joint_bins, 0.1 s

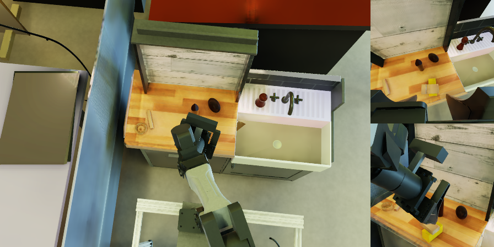R joints 26 71 24 -5 27 31, 258 62 190, 69 -17 -71, -24 -97 -1, 74. Camera -35 76 1418, 27 3 -96, 10 -100 0

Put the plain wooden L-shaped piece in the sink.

126 140 127 140 128 127 255
